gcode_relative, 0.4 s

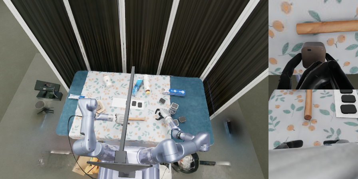R 372 -208 48, -7 76 -64, 100 6 -4, 45, tips -14 90 125, -25 127 141, -30 80 93, -38 85 71, -52 85 59. L 290 73 60, -15 0 -99, -1 -100 0, 46, tips 23 89 122, 42 128 137, 34 78 80, 43 82 63, 56 84 49. Camera -140 -34 1329, 52 3 -86, 7 -100 1

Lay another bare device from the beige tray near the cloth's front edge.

T1 G91 G1 X0.0 Y0.0 Z0.0 A0.0 B0.0 C0.0 S42.2
T2 G91 G1 X-16.3 Y-33.5 Z-3.0 A0.0 B0.0 C-16.5 S31.0
